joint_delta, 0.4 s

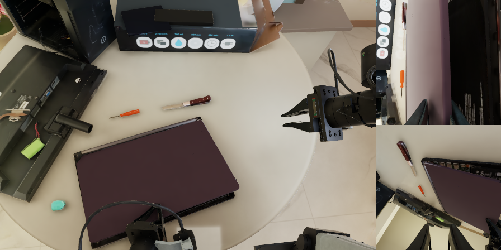R joints -13 73 73 -76 -36 75, 258 -267 223, 32 53 -78, -92 -1 -38, 18. L joints -93 91 33 -5 -58 15, 128 21 61, 84 -29 -47, -52 -13 -84, 18. Camera -1 0 713, 47 -10 -88, -10 -99 5

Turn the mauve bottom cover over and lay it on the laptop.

R500500500500500500499 L501502495504506498500
